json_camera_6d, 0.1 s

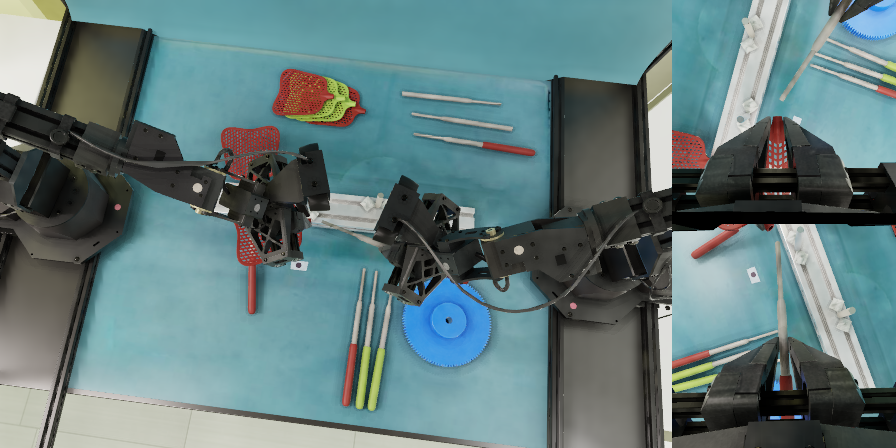R 78 34 752, -52 0 85, 42 -87 25, 8. L -46 -7 762, 50 16 85, 18 94 -29, 8. Camera 897, 1 -29 -96
{"right": {"position": [0.078, 0.034, 0.752], "rotation": [-0.742, -0.494, -0.454, 0.423, -0.869, 0.255], "gripper": 0.008}, "left": {"position": [-0.046, -0.007, 0.762], "rotation": [0.846, -0.297, -0.442, 0.181, 0.941, -0.286], "gripper": 0.008}}

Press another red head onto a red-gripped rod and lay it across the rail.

{"right": {"position": [0.075, 0.035, 0.753], "rotation": [-0.744, -0.491, -0.453, 0.421, -0.871, 0.252], "gripper": 0.000}, "left": {"position": [-0.042, -0.007, 0.761], "rotation": [0.843, -0.294, -0.450, 0.177, 0.942, -0.284], "gripper": 0.000}}
